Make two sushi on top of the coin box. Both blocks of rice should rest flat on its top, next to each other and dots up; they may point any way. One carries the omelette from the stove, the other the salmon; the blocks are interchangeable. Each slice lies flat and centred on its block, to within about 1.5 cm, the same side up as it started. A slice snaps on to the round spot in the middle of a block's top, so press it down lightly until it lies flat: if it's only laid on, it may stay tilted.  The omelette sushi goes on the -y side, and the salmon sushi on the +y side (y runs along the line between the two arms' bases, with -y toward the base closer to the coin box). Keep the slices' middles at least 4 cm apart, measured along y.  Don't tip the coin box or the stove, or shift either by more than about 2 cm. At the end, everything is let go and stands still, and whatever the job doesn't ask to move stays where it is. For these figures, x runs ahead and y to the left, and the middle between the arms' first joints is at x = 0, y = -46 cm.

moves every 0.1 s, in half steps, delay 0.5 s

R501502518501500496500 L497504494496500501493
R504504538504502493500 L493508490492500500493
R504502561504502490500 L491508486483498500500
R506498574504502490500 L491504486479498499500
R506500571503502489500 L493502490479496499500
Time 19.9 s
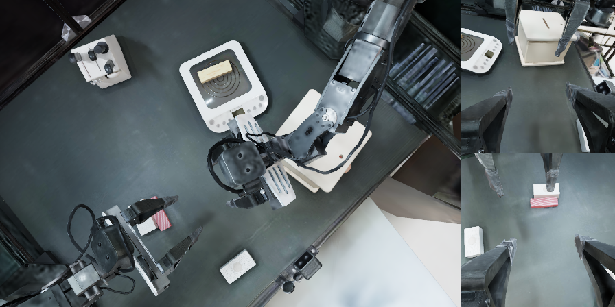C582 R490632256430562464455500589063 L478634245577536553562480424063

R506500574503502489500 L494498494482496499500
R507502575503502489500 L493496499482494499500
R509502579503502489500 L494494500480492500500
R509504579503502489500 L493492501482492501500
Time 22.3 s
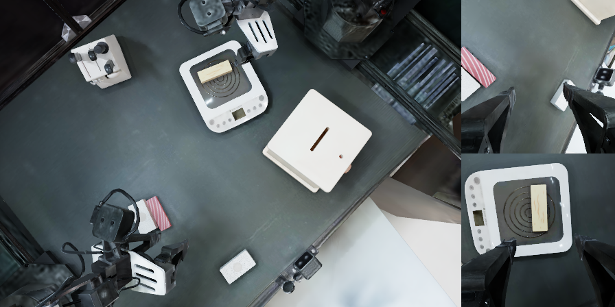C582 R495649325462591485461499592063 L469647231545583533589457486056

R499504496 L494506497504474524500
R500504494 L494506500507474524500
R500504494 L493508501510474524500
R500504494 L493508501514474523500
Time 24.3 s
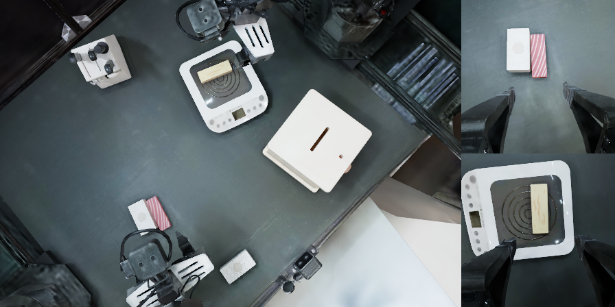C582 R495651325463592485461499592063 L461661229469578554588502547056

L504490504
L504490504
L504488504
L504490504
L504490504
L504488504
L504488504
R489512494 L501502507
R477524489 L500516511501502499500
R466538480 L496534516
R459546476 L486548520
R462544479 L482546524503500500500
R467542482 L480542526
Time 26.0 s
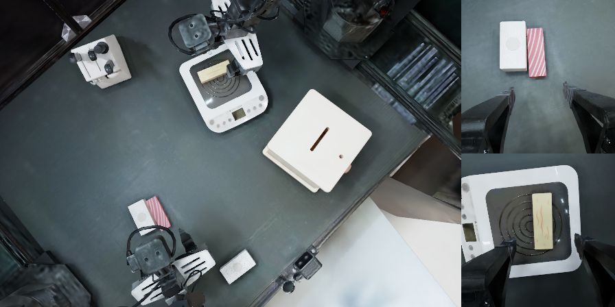C582 R490659322465592486461499592063 L461668230470578555589502546056

R500508500500500500460 L476496541
R501506501500498500460 L473496541
R504506504501498499460 L473494541
R504506507501500499470 L476490541
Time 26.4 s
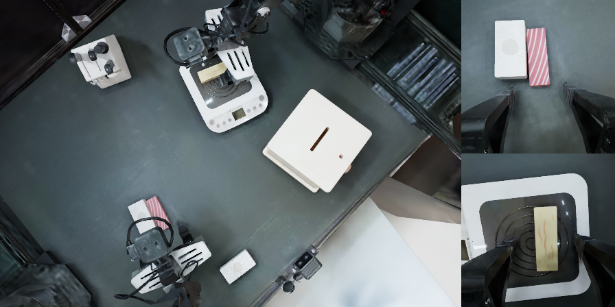C582 R487666320464592485461499592063 L459674233471578556589501545056

R503506508501500499477 L483490531
R504506507503500497477 L487490521
R504486507503500497477 L496496504
R504466507 L500500494
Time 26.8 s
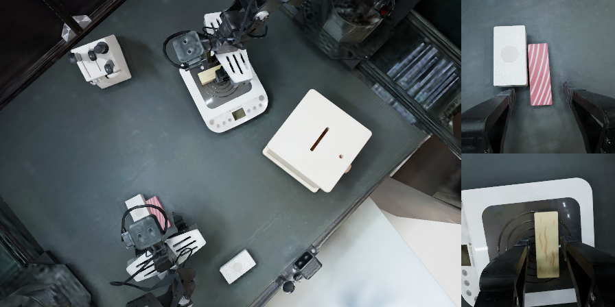C582 R486666319463591484461500592028 L456675239470578555589501546056

R504446484500498500490 L501500496503500500460
R498432459499494504490 L500498497501500501460
R498436451499494504490 L499498499500500500460
R501448436499492504490 L499494501500500500476
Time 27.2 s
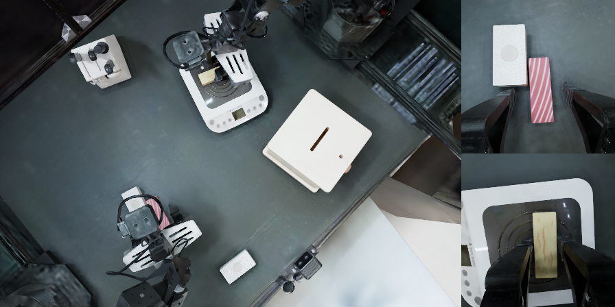C582 R487666319463592485461500592025 L454675242470578555589501546056

R503462426500494503490 L497494500500500500476
R503466418499494504490 L499494501501500499476
R501478442500494503490 L499496501
R500482443500494503490 L497496500
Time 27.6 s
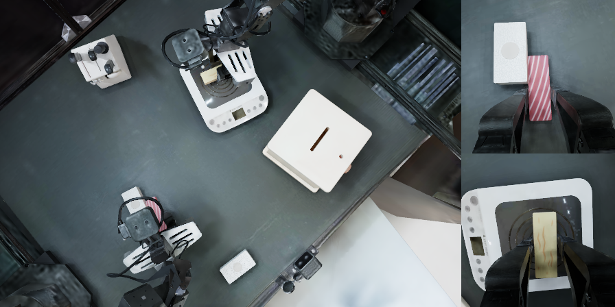C582 R488660316465593485460500592024 L454676242470577556589502546024

R500482435500496503490 L497494500
R504480417500494503490 L497496503
R501484439500494503490 L499496501
R501484439499494504490 L499484501
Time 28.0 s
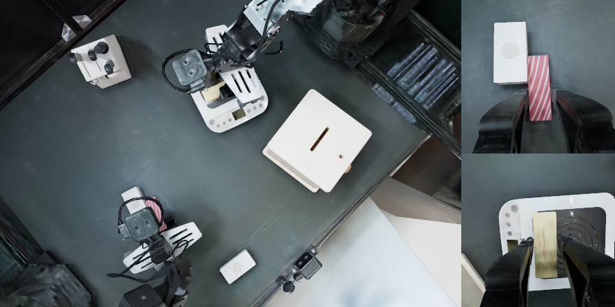C582 R490654304465592484457500590025 L454676242470577556589502546024

R500482432499496504490 L499472501
R504478417499494504490 L497464500
R503482441500494503490 L499466504
R500480441499494501490 L501450504
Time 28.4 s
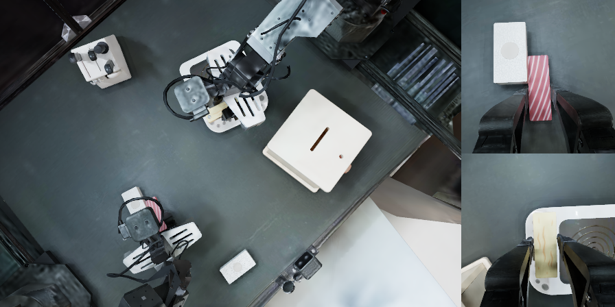C582 R491653293466593484455499589025 L454676242470577556589502546024

R500480432499496501490 L501434504
R504476417497494503490 L504420504
R505478438499494504490 L504440504
R504478439499496504490 L492442500
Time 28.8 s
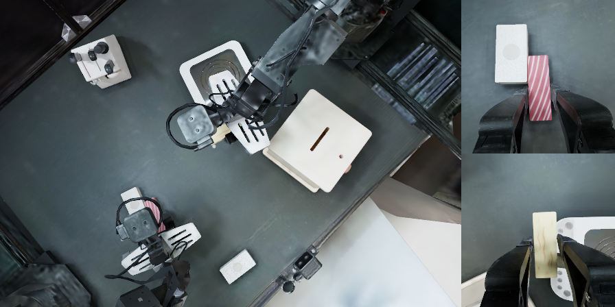C582 R492652280466592483452499588025 L454673241469578555589502546024

R498476431497496503490 L477440494
R504476417497494503490 L466434492
R505478438497496503490 L470452493
R504476439497496503490 L466468492501502501490
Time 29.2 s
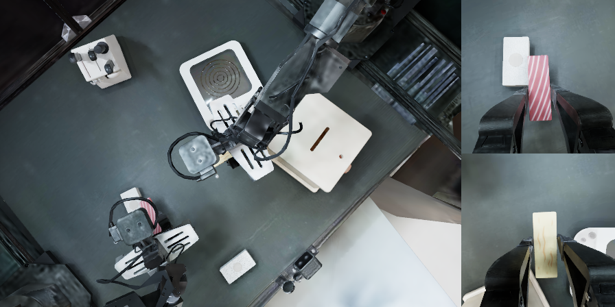C582 R493651270467593482450498587025 L453666241469577555589503546024

R501474431496496504490 L456478487
R504474417496494504490 L448478485
R504476439496496504490 L462482490
R504480442497496503490 L465490490
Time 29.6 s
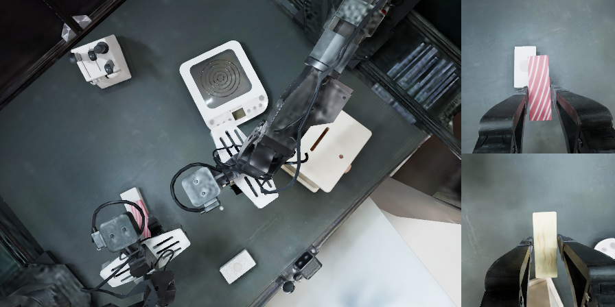C582 R494650259467593482448498585025 L450657240470578555589501546024

R500484441497496503490 L465498490501504501490
R500486438497496503490 L463498492
R503482455496496504490 L477496497
R501488465494496503490 L484496499
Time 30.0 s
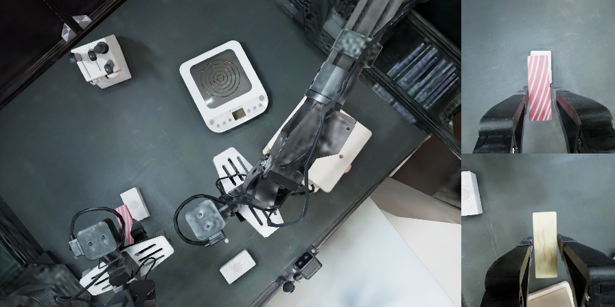C582 R496650248467593481446498584025 L444654238470578556589501545024

R497490472494496503490 L484498499
R497492472494496503490 L484500499
R497490472496496504490 L489498500
R499484473496496504490 L489498500
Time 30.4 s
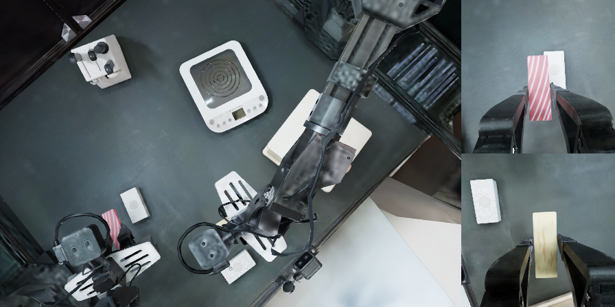C582 R497651238468593481443497582025 L438654236471578556590502544024

R499486479496496504490 L493496501
R496486484496496504490 L494494503
R496488484496496504490 L496494504
R494486483494496503490 L497494503
